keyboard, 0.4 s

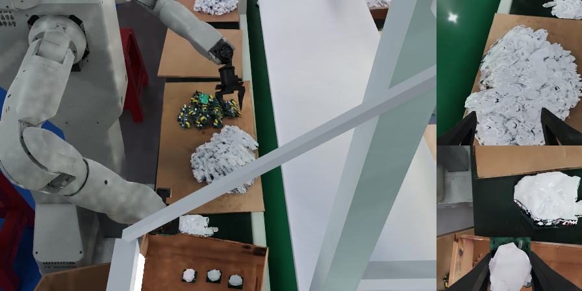R -165 1271 872, 2 89 45, 100 1 -5, 36. L 53 1223 1370, 14 61 -78, -98 0 -17, 62. Camera 1386, 0 72 69, 100 0 0

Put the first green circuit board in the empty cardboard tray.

R> a1 f10 s55 e3 x7
